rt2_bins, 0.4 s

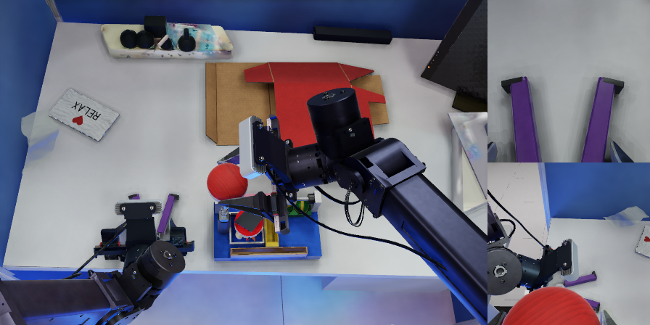R 266 -9 252, -3 91 -42, 100 3 -1, 60. L 278 133 16, 82 3 -57, 4 -100 2, 77. Camera 6 4 868, 43 -5 -90, -1 -100 5

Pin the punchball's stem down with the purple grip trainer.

0 128 128 128 129 128 128 103 128 128 128 128 128 128 42
